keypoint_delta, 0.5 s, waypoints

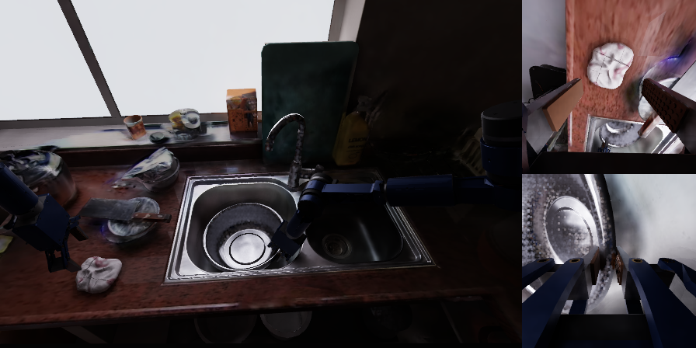R 48 781 432, -21 97 15, 80 26 -54, 18. L -448 557 313, 0 100 5, -28 -5 96, 74. Base. Camera 674, 0 68 73, 100 1 0

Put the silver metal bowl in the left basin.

R498504502517507487489497506 L500500500499500504501500496 B500500500
